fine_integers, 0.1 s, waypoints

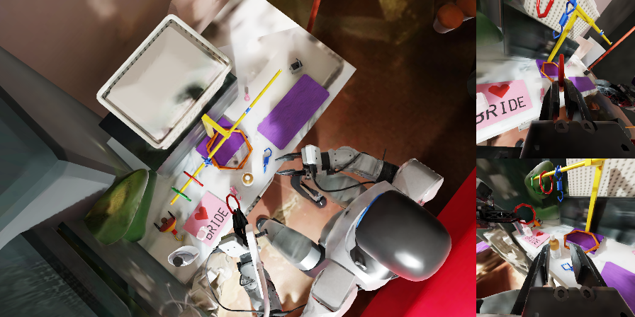R 233 -25 132, 71 68 -18, 67 -73 -15, 28. L 243 142 144, 78 -57 -25, -40 -77 49, 5. Camera 246 141 1170, 8 -11 -99, -78 -63 0
23289,-2455,13212,-19566,-6239,-15345,2765,24319,14153,14440,20584,-945,13354,543

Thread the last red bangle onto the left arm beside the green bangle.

23752,-2749,12353,-20944,-8788,-14919,2828,27335,20480,15596,21320,-527,15488,0
